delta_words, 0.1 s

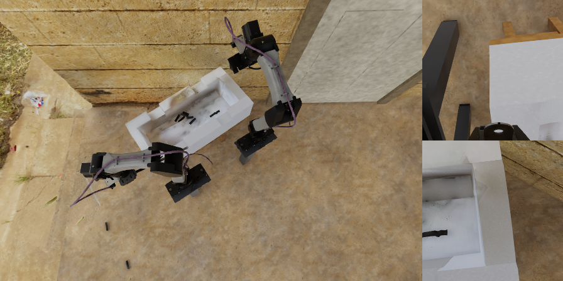R 131 836 654, -22 89 39, 87 -1 50, 87. L -345 984 184, 13 99 10, -50 -2 87, 11. Camera 1585, 0 95 32, 100 0 0

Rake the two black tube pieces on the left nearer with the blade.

R right 0 tipaway 0 open 1 L left 28 up 4 near 29 tipnear 2 cw 3 tipleft 3 close 11
